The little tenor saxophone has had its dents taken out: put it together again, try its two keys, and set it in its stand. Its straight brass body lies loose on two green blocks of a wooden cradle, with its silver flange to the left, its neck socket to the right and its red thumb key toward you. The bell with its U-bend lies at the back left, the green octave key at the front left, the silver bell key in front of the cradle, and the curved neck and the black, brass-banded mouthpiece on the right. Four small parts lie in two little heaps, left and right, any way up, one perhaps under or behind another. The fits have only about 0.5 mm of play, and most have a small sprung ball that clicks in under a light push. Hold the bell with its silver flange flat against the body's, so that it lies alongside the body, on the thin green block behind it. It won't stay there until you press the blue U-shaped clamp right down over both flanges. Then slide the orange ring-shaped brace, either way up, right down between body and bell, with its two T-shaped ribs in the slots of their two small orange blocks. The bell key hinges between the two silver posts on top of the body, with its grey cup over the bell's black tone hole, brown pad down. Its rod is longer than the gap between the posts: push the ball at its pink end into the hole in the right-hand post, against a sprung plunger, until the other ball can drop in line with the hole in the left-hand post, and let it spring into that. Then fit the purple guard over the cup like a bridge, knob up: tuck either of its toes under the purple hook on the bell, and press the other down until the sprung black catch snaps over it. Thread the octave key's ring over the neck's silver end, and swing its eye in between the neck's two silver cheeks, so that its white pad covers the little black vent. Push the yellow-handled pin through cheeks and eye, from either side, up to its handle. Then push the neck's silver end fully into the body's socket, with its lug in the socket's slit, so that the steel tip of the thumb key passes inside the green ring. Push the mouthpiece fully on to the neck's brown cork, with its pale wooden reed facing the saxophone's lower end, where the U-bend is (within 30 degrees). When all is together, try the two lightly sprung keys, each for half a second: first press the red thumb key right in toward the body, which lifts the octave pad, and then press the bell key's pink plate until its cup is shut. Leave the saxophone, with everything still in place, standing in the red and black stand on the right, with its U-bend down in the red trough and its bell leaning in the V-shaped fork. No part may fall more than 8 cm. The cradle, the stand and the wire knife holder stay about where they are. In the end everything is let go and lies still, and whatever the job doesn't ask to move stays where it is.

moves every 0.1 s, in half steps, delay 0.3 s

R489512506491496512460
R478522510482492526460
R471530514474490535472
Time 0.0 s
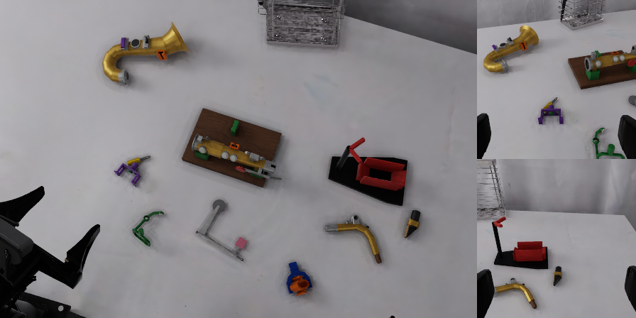C570 R564674257526518595596496474099 L437683299548537580585506447099

R466530516471490538491
R466528516469492539500
R466528516467494537500
R465528515464496536500
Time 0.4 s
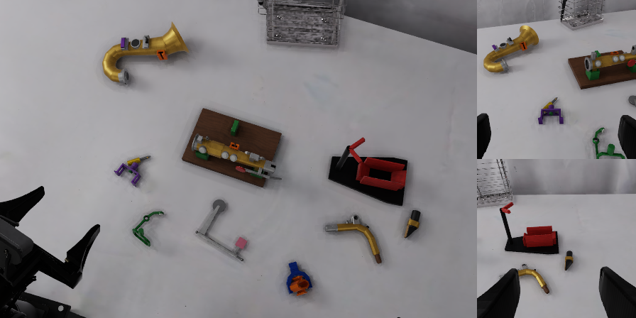C570 R561678258520531593597505477058 L437683299548537580585506447099

R463528515464498536500
R463530515463500534500
R464530517463502532500
R466530516462504530500
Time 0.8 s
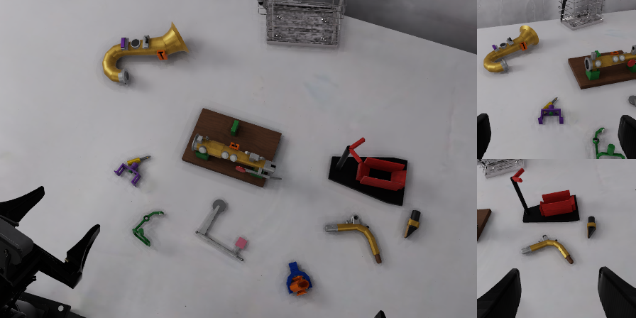C570 R556683261509551586595521478057 L437683299548537580585506447099

R467530516461506527500
R467530516461506527500
R465532515459508527500
R463534515459510527500
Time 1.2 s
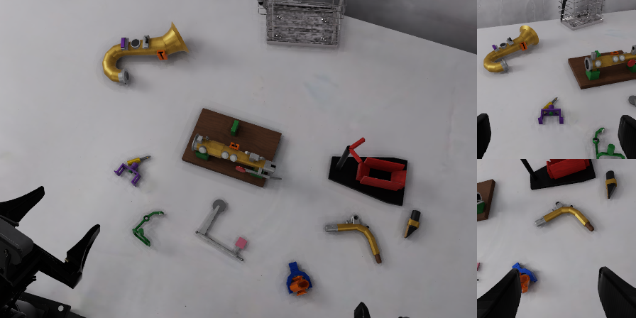C570 R550688263498568573590534471057 L437683299548537580585506447099

R461534516459512527500
R461534516459514527500
R461534516460514525500
R459534515460516525500
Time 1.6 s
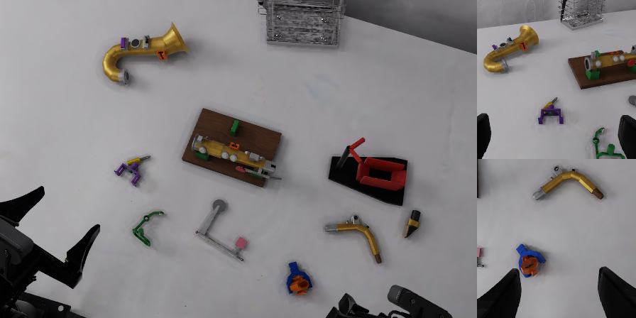C570 R546693266490582556583538460057 L437683299548537580585506447099

R457536515457518524500
R457538515457520524500
R457536515459520523500
R458534513461520520500
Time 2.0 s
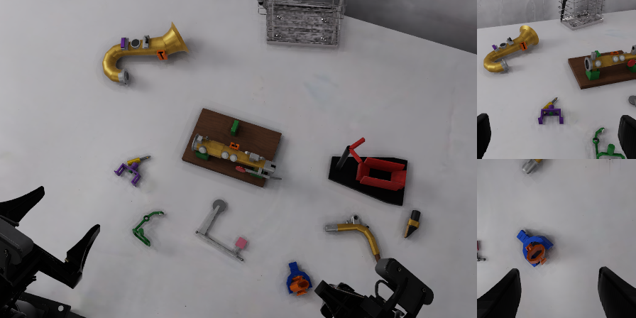C570 R540700268483591538574537444057 L437683299548537580585506447099

R462530511464518517500
R467526508469516515500
R472522506475514513500
R475518502480512509500
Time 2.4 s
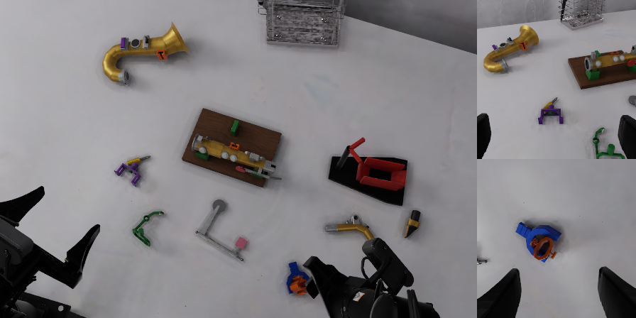C570 R534706272476595520563531429057 L437683299548537580585506447099

R477514502482510509500
R479512501484508508500
R479512501484508508500
R479512501484508508500
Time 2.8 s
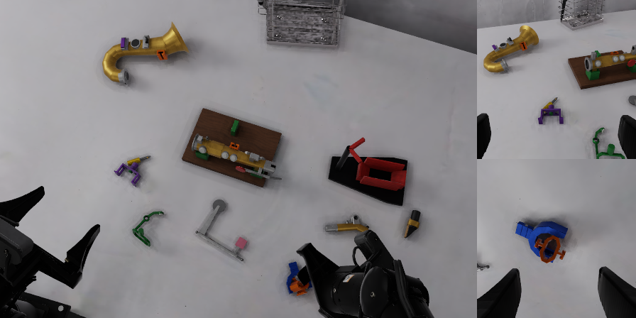C570 R530709273471595511556526421057 L437683299548537580585506447099

R483508500487506507500
R487504498491504503500
R490502497494502502500
R492502496
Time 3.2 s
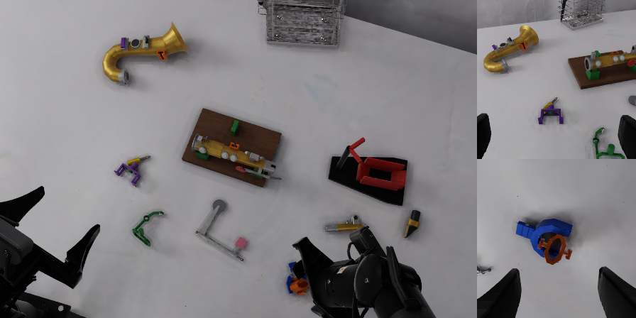C570 R528711274469595506551522417057 L437683299548537580584506447099

R494502496
R496502495
R497500497
R497500497
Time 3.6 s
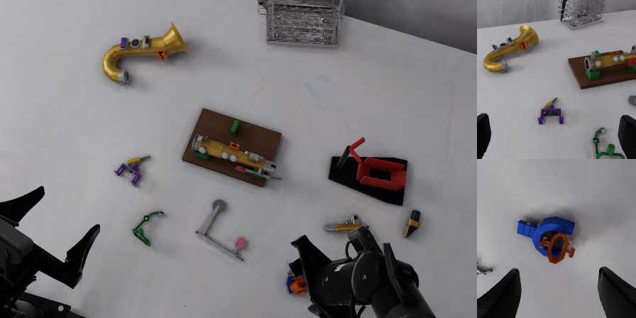C570 R527711274468595505550521416057 L437683299548537580585506447099

hold
hold
hold
hold
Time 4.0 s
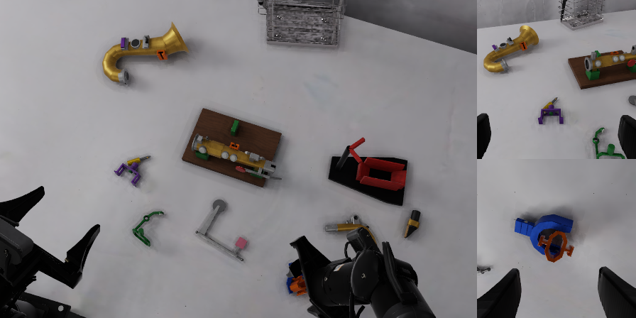C570 R527712274468595504550520416057 L437683299548537580584506447099

R504510505492500513492
R508520512483498525492
R507526514482498532495
R505526513483496529500
R503520509486498526500
R502512506491498516500
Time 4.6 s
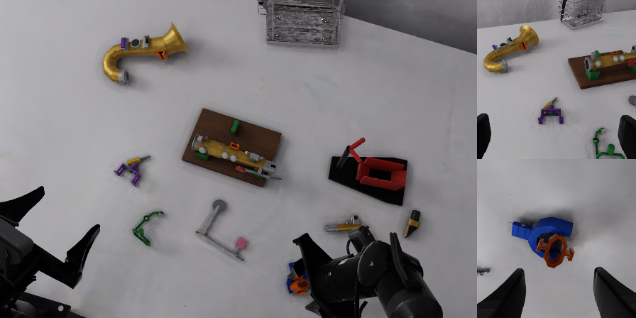C570 R527714275461592498548518414049 L437683299548537580584506447099

R499508503496498508500
R496510499
R493512498
R491516499
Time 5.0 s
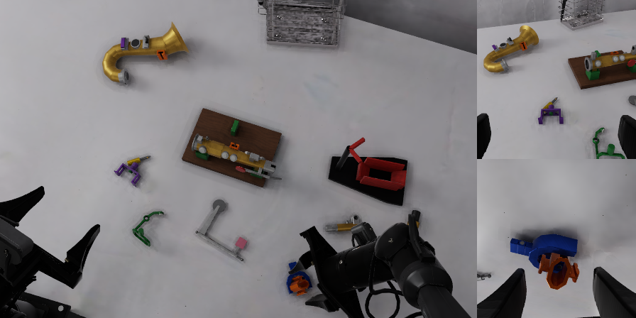C570 R527718276449586490546517413049 L437683299548537580584506447099

R494516500
R497514499
R501510497
R503506497
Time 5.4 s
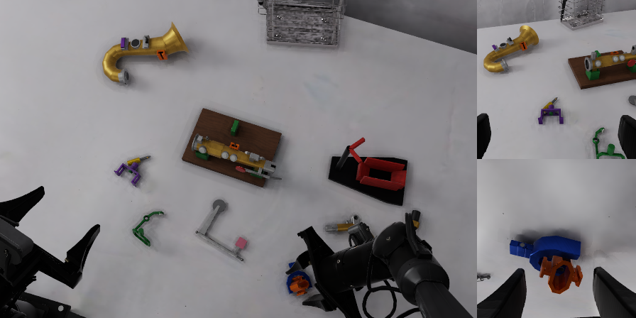C570 R526719276448585489546517413049 L437683299548537580584506447099

R502506495
R502506495
R503506497
R502504499
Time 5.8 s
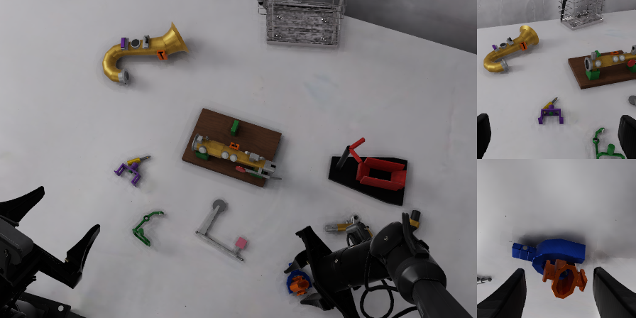C570 R526720277448585490546518413049 L437683299548537580584506447099

R502502499
hold
hold
hold
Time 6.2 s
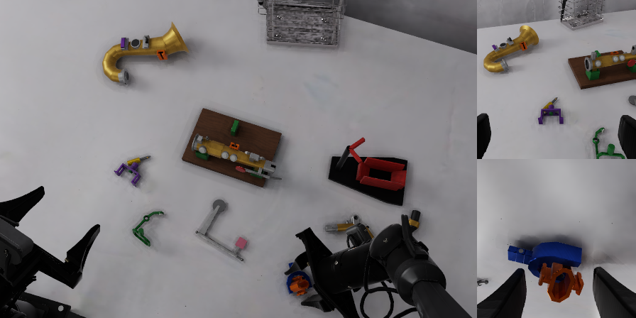C570 R526720276449585490546518413049 L437683299548537580584506447099

hold
R500500500501500502460
R500500500501500502460
R500500500500498500465
R502502499498500501470
R502500499498500501470
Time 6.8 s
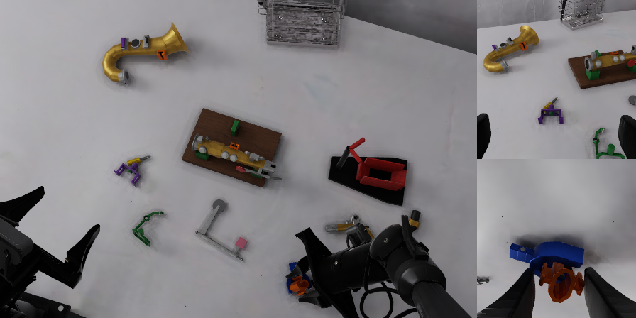C570 R526720276448585491546519413033 L437683299548537580584506447099

R502500499498500501470
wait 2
R503478501499500498490
R506456504499500496490
R498452524502504482490
R487452547508508469490
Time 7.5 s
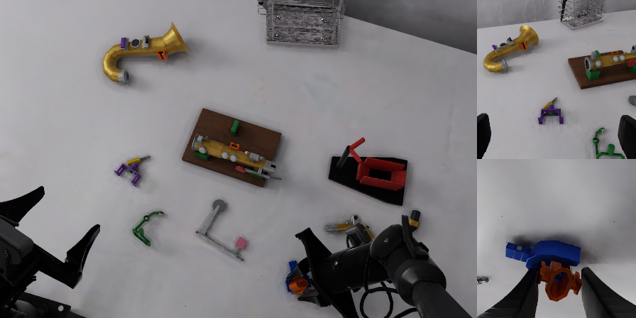C570 R526720276448585490546518413031 L437683299548537580584506447099

R479462560512510462490
R477472566513512459490
R480480569515514459490
R480484571515514459490
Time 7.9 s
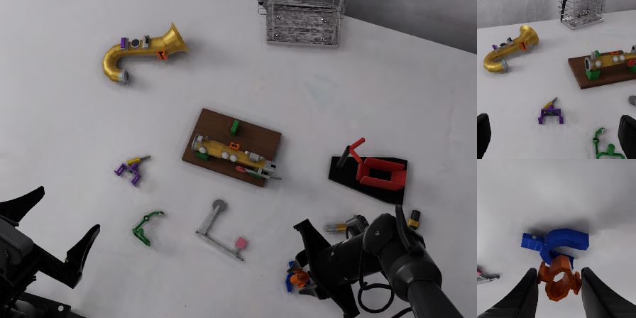C570 R525715279457590490546512412031 L437683299548537580584506447099

R482494564513512459490
R484500557513510464490
R486500545511508471490
R488498538509508478490
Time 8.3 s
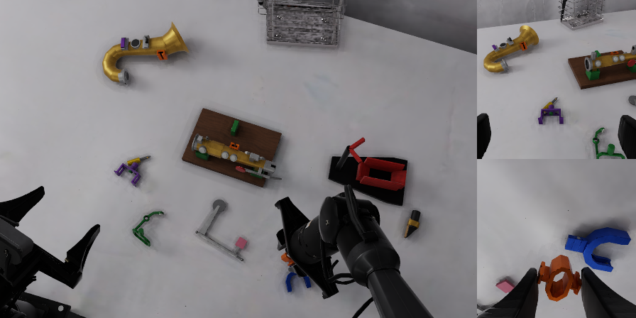C570 R522714289478598496543506410031 L437683299548537580584506447099

R490496531507506483490
R492496524505504485490
R492494520504502488490
R492494520504502488490
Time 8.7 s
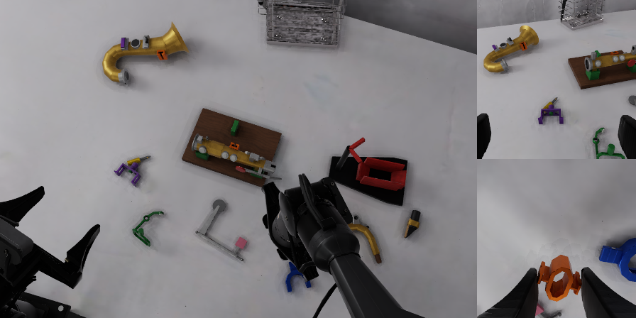C570 R519715296495600501540503408031 L437683299548537580584506447099

R492494520504502488490
R491494518505502490490
R493492511504500492490
R496490506
